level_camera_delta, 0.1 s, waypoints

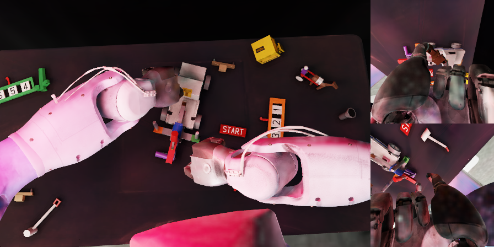R 54 774 61, 4 97 24, 96 3 -28, 28, tips -52 -70 199, -48 -106 199, -28 -75 101, -8 -76 93, 11 -84 84. L -72 799 243, -26 92 28, 83 7 55, 65, tips -56 58 198, -56 138 198, -28 79 97, -7 80 91, 12 87 82. Camera 946, 0 98 20, 100 0 0

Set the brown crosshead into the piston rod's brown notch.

R500500500501500500501t500499500i500501500 L523507503499524502458t500500500i500500500m500500500r500500500
